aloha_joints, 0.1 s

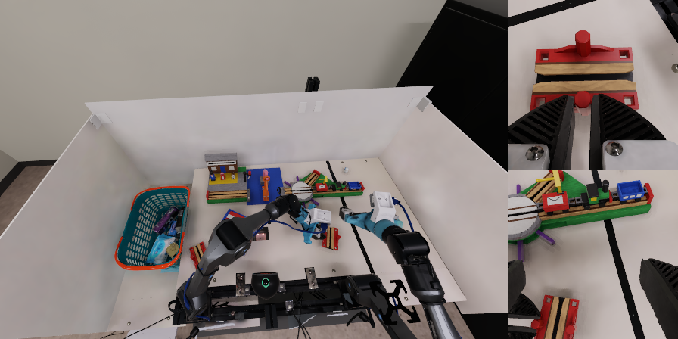R joints 1 38 -46 -10 58 14, 215 -315 227, 70 -12 -70, -17 -99 0, 89. L joints -54 126 -96 -51 51 86, 199 -217 71, -26 -66 -71, -93 37 0, 12. Camera -68 77 866, 62 -3 -79, -7 -100 -1
[-0.948, 2.197, -1.681, -0.889, 0.895, 1.507, 0.12, 0.013, 0.664, -0.798, -0.171, 1.007, 0.252, 0.96]

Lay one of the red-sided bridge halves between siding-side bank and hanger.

[-0.942, 2.162, -1.629, -0.893, 0.847, 1.479, 0.00, 0.013, 0.664, -0.798, -0.171, 1.007, 0.252, 0.97]
